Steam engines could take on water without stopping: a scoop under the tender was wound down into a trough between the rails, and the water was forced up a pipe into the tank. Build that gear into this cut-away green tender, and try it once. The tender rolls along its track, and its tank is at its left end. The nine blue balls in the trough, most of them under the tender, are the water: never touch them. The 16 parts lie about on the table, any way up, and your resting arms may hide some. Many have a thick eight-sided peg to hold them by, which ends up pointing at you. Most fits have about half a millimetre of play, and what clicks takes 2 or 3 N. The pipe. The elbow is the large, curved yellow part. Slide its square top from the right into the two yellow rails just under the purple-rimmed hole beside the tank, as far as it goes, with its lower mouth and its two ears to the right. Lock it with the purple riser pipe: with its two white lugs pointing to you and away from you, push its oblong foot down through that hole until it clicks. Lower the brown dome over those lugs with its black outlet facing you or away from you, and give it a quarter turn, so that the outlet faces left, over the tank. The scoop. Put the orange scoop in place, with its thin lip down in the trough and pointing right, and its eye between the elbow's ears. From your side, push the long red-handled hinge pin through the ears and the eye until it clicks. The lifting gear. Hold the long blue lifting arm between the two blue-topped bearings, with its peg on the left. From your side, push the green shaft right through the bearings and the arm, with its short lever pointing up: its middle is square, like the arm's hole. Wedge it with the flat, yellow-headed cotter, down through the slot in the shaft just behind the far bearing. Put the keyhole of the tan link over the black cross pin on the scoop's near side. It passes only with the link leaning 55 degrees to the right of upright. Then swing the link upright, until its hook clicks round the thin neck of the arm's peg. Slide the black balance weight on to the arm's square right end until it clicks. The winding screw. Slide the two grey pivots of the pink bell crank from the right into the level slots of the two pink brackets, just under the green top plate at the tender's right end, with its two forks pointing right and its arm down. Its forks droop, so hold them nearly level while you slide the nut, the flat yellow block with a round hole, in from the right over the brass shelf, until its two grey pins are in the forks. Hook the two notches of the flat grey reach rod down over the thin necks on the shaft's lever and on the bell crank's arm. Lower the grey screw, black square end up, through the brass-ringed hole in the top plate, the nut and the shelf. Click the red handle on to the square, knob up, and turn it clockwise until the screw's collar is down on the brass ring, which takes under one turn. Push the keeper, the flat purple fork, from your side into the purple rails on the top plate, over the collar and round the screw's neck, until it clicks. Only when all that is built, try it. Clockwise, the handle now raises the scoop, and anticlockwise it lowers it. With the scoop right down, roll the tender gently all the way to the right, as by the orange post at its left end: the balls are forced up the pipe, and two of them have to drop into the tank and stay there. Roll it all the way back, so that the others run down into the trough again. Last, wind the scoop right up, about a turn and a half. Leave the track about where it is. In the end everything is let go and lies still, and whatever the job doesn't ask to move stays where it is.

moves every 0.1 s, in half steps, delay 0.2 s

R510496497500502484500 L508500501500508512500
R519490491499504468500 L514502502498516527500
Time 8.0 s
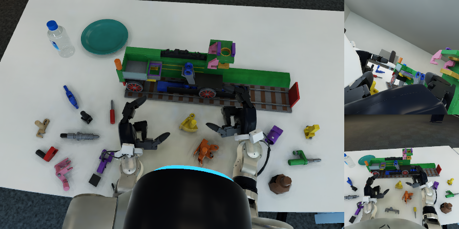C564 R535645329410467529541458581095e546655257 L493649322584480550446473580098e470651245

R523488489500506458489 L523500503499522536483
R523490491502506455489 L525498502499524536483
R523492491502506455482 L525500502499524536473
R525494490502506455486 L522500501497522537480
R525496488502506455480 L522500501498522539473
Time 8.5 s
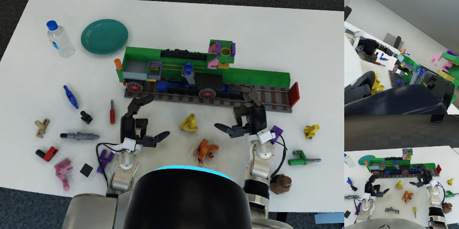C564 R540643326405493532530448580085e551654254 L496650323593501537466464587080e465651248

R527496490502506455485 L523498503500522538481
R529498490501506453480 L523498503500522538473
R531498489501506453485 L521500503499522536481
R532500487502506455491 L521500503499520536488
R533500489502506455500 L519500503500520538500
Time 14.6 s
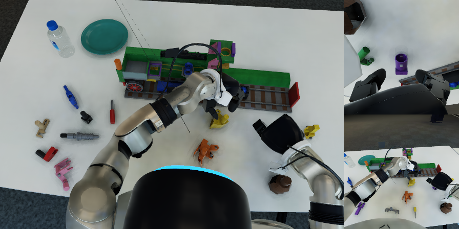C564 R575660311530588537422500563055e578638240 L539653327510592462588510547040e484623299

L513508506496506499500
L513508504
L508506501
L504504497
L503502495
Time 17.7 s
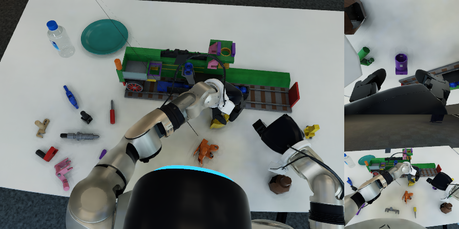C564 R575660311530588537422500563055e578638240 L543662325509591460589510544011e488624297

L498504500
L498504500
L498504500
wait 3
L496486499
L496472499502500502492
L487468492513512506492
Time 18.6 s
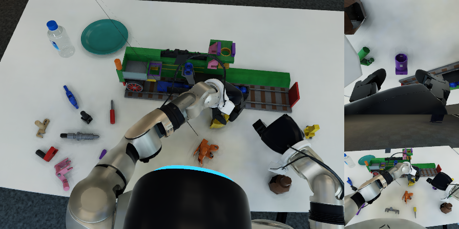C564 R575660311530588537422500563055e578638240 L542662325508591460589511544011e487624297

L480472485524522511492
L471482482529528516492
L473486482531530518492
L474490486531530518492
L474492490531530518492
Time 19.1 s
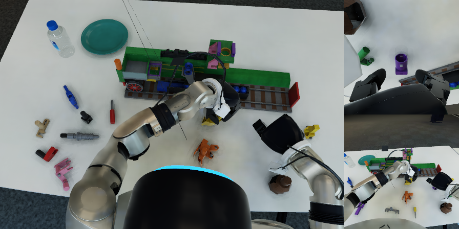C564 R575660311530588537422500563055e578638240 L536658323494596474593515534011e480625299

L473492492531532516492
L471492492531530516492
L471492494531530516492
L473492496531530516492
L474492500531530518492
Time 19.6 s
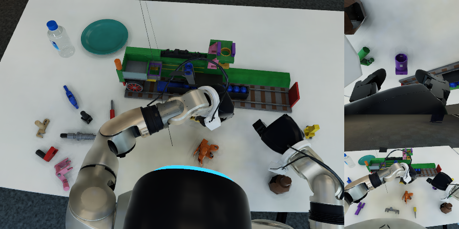C564 R575660311530588537422500563055e578638240 L528658322476597500595524518011e473625300

L472490502531530518492
L473490506531530516492
L473488508531530516492
L477488509533530515492
L475488510533530515492
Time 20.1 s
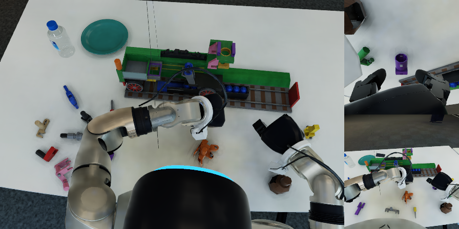C564 R575660311530588537422500563055e578638240 L520659322464589527593537503011e467622300

L476488514533528515492
L474488516533528515492
L476488518530530514492
L475488520531530516492
L477488522531528516492
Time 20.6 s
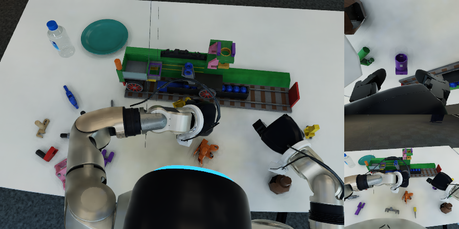C564 R575660311530588537422500563055e578638240 L512659325461574554586550494011e461620301

L477488524533528515492
L475488526533528515492
L476488528533528515492
L476488532533528515492
L477488536531528516492
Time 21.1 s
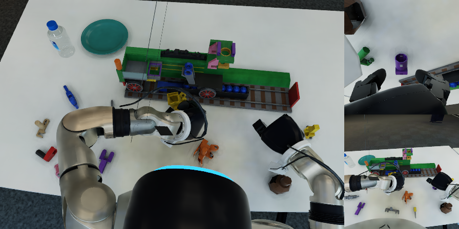C564 R575660311530588537422500563055e578638240 L505659329466554577576564489011e456617300

L485490547526524512492
L492492556520518509492
L499494565513508504492
L503494560506500501492
L505494548
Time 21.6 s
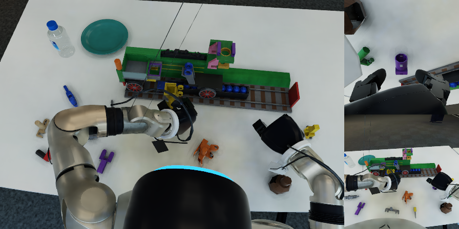C564 R575660311530588537422500563055e578638240 L501659338476537590567573488011e454615300

L502492540
L504490538
L505488534
L504490530
L503488524e511484508
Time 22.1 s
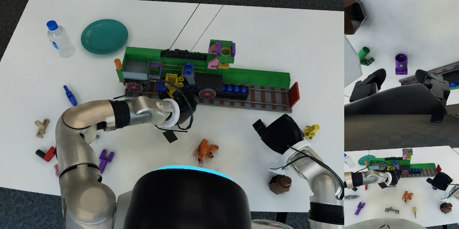C564 R575660311530588537422500563055e578638240 L502660346475536590566574488011e458614301

L499488522e507480507
L497490519499498494492
L492494517499496494492
L494488517501496494492
L496486515501496494492
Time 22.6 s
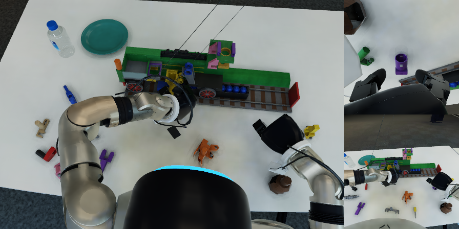C564 R575660311530588537422500563055e578638240 L502660348476535590565575488011e459613302

L498486512501496494492
L500486512501496494492
L502486512501496494492
L501486510501496496492
L501486510501496496492
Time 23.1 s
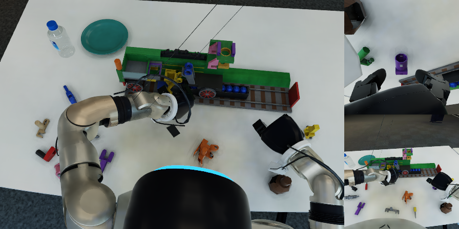C564 R575660311530588537422500563055e578638240 L501660349476536590566574487011e459613302

L503488508501496496492
L501492506
L500496502
hold
hold
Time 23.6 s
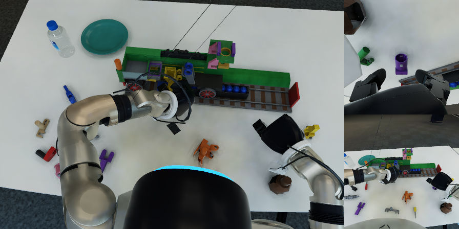C564 R575660311530588537422500563055e578638240 L501659350476536590567573489011e459612302

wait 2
L496500501
L490500501
L488500502
L488500500
L488502498
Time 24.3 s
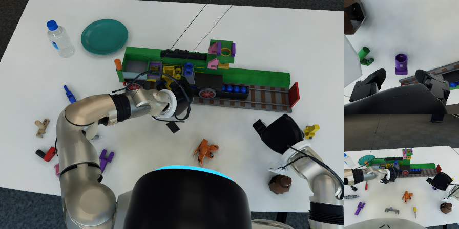C564 R575660311530588537422500563055e578638240 L499658351474535590567573490011e458612302

L486502498
L488504500
L488504500e498490500
L488506502e498490500
L488506500
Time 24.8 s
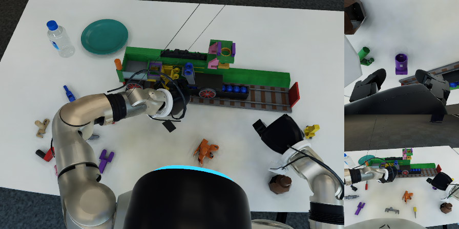C564 R575660311530588537422500563055e578638240 L499658351477536590568572488011e457611301

L490506499
L490506499
L492504501
L492504501
L494502501
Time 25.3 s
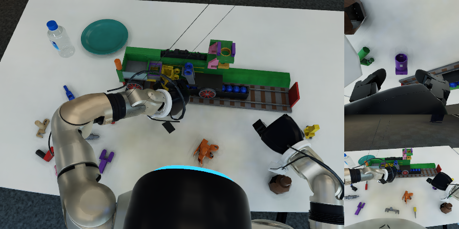C564 R575660311530588537422500563055e578638240 L498658351477536590568573488011e457610302

hold
hold
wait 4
L496500501
L494500501
L494500501
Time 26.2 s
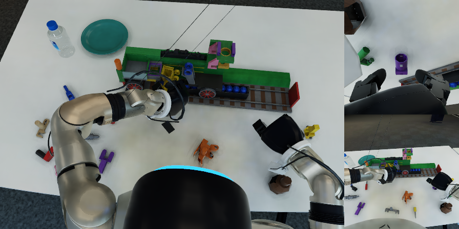C564 R575660311530588537422500563055e578638240 L497659351476536590567573488011e456610301

L498500498
L504500497498504498494
L504500497498502498495
L506500497498502498495
L506500497
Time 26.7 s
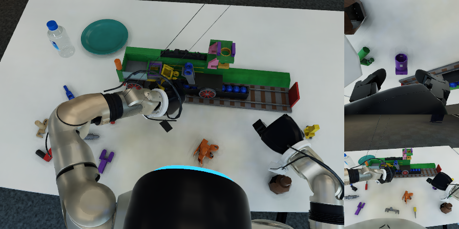C564 R575660311530588537422500563055e578638240 L495659351474536590567573490008e456610301

L506500497
L508498497
L506498497
L506498497
L506498499
L504498499
L504498499
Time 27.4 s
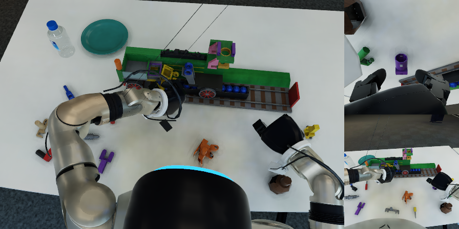C564 R575660311530588537422500563055e578638240 L495658351475537589568573489008e455610301

L504498499
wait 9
L509500491
L514500482
L510500472
L503500465
L498500462
L496502460
L494502460
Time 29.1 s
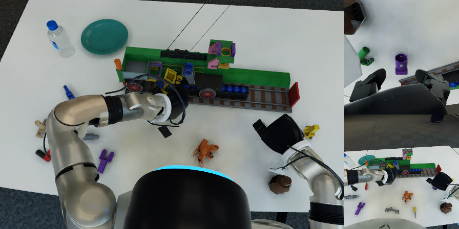C564 R575660311530588537422500563055e578638240 L497658346475536590568573489008e454609301

L494502460
L494502460
L494504460
L494506473
L494506475
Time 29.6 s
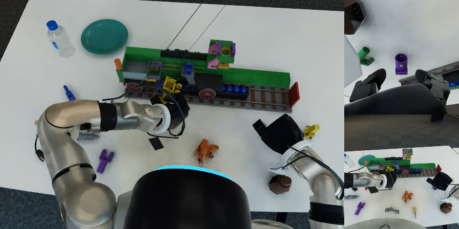C564 R575660311530588537422500563055e578638240 L496657338475536590568573489008e451609299

L492506475
L492506473
L493506481
L495506482
L493508481
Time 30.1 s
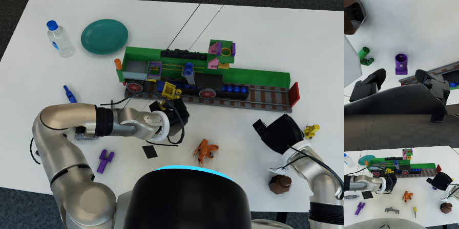C564 R575660311530588537422500563055e578638240 L496656333476536590568572489008e449609298

L493508477
L493508477
L493506483
L494508489
L493508495
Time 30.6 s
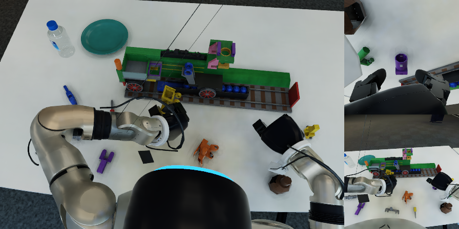C564 R575660311530588537422500563055e578638240 L496656330476536590568572489008e448609298

L495508495
L495510495
L493510495
L495506497
hold
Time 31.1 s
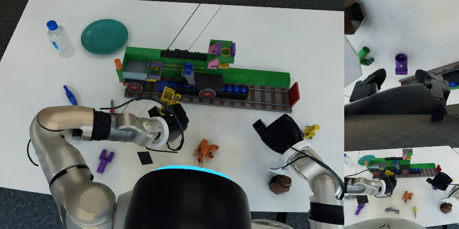C564 R575660311530588537422500563055e578638240 L495656330475537590568572489008e448609297

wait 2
L499500492486492498495
L498498484473484494495
L497496480464480489495
L499492480464478487495
L501492480462478487495
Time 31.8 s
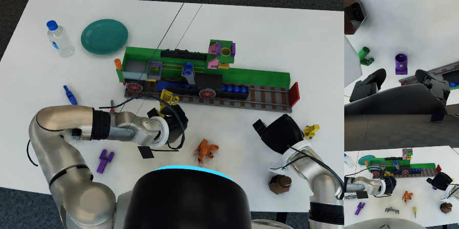C564 R575660311530588537422500563055e578638240 L494657327470549582571569485008e448608297

L501492480462478487495
L499492480462478487495
L499492482464478487495
L499492482464478487495
L499492482464476487495
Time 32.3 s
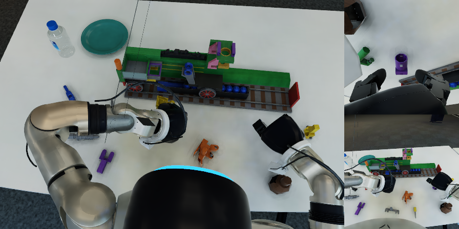C564 R575660311530588537422500563055e578638240 L494656322463572559579558479008e447606297

L500490484464476487495
L502490484463478485495
L502490484463478485495
L502488484463478485495
L502490484462478487495
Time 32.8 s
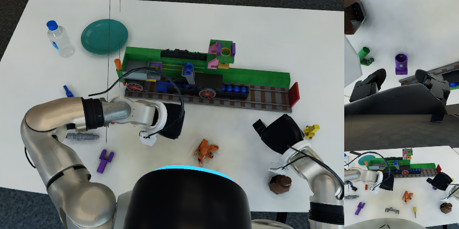C564 R575660311530588537422500563055e578638240 L493656317462588529587545479008e446604296

L502490484462478487495
L502490484463476485495
L501490482463476485495
L499490482464476487495
L499490482462478487495
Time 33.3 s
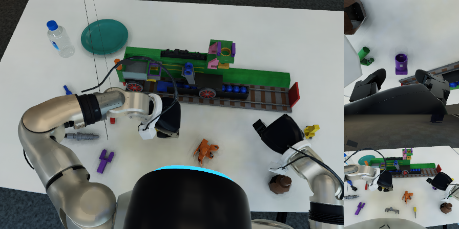C564 R575660311530588537422500563055e578638240 L493655312468595497594531484008e445605296

L500490484461478485495e491514493
L500490484461476485495e491516491
L500496486466478487495
L502500488470480486495
L501502494480486491495
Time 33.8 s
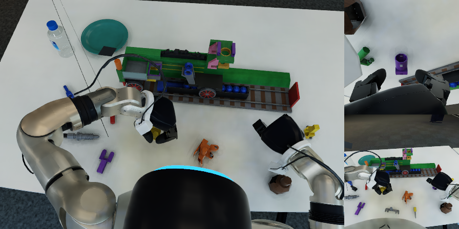C564 R575660311530588537422500563055e578638240 L492654307479591465598520493008e443607294

L504506499491494493495
L503510504
L503514504
L501514504
L501514504
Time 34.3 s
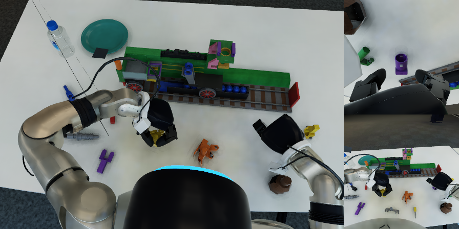C564 R575660311530588537422500563055e578638240 L493657306485588455599516497007e443609294

L501510504
L501504504
hold
hold
hold
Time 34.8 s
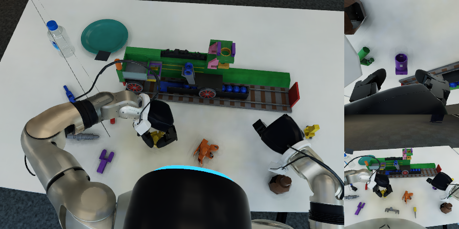C564 R575660311530588537422500563055e578638240 L493658306485588456599516497007e443611294

L500504502
L502506502499498496495
L502508500
L500508500499496496495
L500508500501498496495
L500508502501498496495
L500508502501498496495
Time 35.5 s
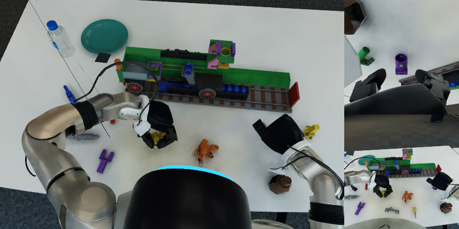C564 R575660311530588537422500563055e578638240 L493660306488588455599513498007e443612294

L500508502499498494495
L502506500
L500502502
hold
hold
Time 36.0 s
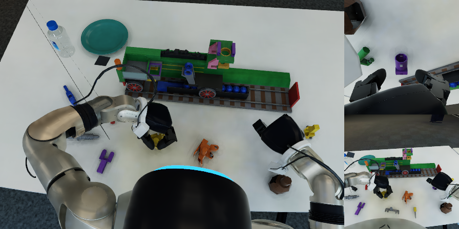C564 R575660311530588537422500563055e578638240 L493662306491589455599510499007e443613293

hold
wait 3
L502498502502498500524
L502498500500500500524
L500500500500498500517
L500500500500500500512
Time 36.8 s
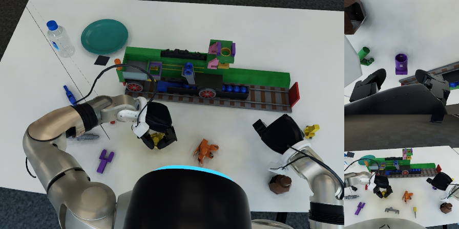C564 R575660311530588537422500563055e578638240 L493662306491589455600510500014e443613293

L500500500500500500509
L500500500500500500507
L500500500500500500506
L500500500500500500506
L500500500500500500505
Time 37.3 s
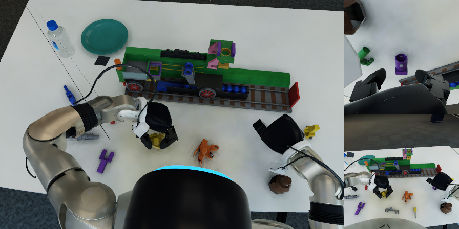C564 R575660311530588537422500563055e578638240 L493662306491589455600510500021e444612294

L501484508500500500505
L502468516500500500505
L505456521500506500505
L505454523500512500505
L507466517502524500509
L506480511504532497509
L505490507504538497513
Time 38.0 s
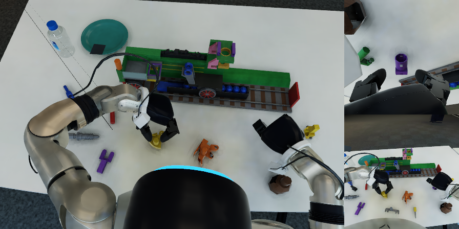C564 R575660311530588537422500563055e578638240 L494655310486589457599511492022e446610296

L503492508506538499512
L499492508506538501510
L497494508506538501507
L497496507504524501506
L495498505502510502506
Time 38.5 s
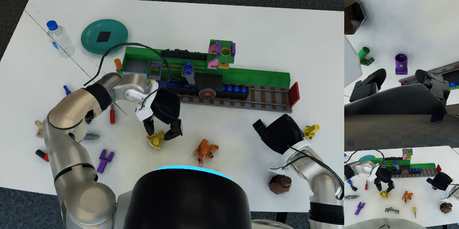C564 R575660311530588537422500563055e578638240 L496653311477591465593510464029e453611300

L496500503502502502505
L498500502502500502505
L498498502502500502505
L500498502500500502505
L500498502500500500505
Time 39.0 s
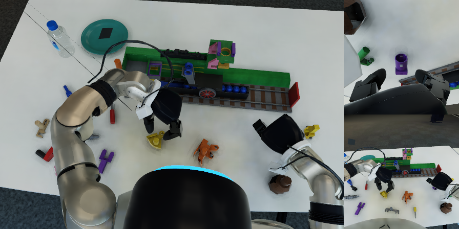C564 R575660311530588537422500563055e578638240 L495653312475591467591511460030e456611301

L500500500500500500505
L500500500500500500505
L500500500500500500505
L497512494
L495524491
L492530489
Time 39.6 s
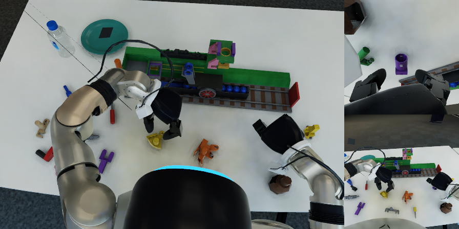C564 R575660311530588537422500563055e578638240 L495653312475591467591511460030e456611301

L493524491
L495520493
L495518495
L495518495
L495516495
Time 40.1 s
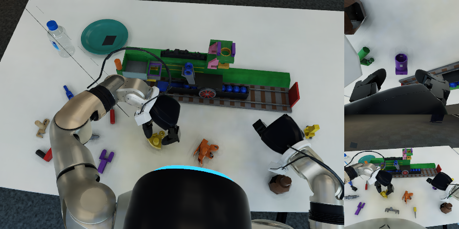C564 R575660311530588537422500563055e578638240 L494658310475591467591511460031e454614300

L497516494
L497512494
L499506496500502500467
L502502498500502500467
L500502498500502500480
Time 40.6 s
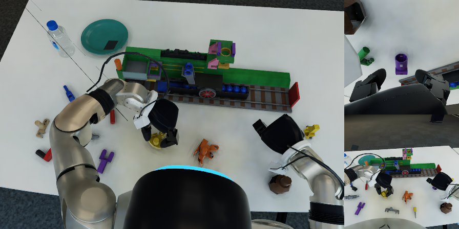C564 R575660311530588537422500563055e578638240 L493661309475591468591511460022e454615299

L500502498500502500489
L500502498500500500489
L500502500500500500489
hold
hold
